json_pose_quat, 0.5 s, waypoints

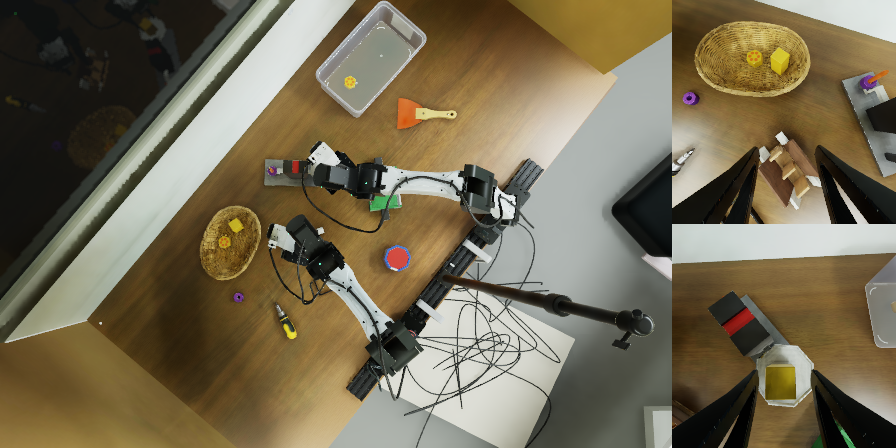R 490 -5 142, 59 -2 -81, -5 -100 -1, 49. L 435 219 149, 53 21 -82, 36 -93 0, 53. Camera 314 157 1424, 4 -5 -100, -77 -64 0
{"right": {"position": [0.490, -0.005, 0.142], "rotation": [0.002, 0.951, -0.024, 0.309], "gripper": 0.049}, "left": {"position": [0.435, 0.219, 0.149], "rotation": [0.055, -0.938, -0.177, -0.293], "gripper": 0.053}}

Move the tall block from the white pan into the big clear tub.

{"right": {"position": [0.488, -0.005, 0.121], "rotation": [0.010, 0.957, -0.017, 0.289], "gripper": 0.050}, "left": {"position": [0.436, 0.219, 0.149], "rotation": [0.056, -0.938, -0.176, -0.293], "gripper": 0.054}}
